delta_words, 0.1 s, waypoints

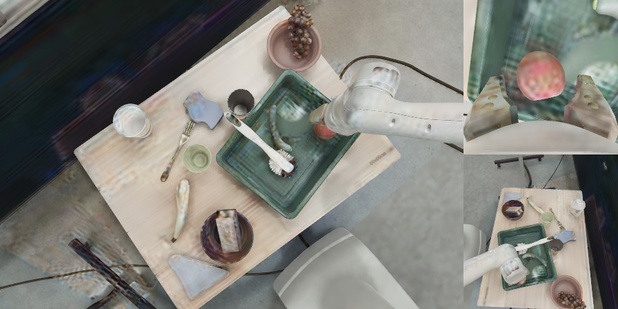R 264 823 158, 0 100 0, -94 0 34, 88. Camera 888, -1 100 9, 100 1 0

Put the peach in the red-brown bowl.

R left 1 down 14 near 1 tipaway 0 open 1
